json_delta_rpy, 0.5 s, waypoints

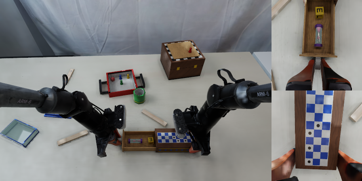R 214 -212 28, 0 18 -98, 100 -1 0, 70. L 222 35 24, -1 -43 -90, -100 3 0, 10. Camera -75 -37 592, 68 0 -73, -3 -100 -3

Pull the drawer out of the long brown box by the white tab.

{"right": {"grip": 0.29}, "left": {"position": {"x": 2.7, "y": 19.7, "z": 0.0}, "rotation": {"roll": 0.0, "pitch": 0.1, "yaw": 0.0}, "grip": 0.00}}
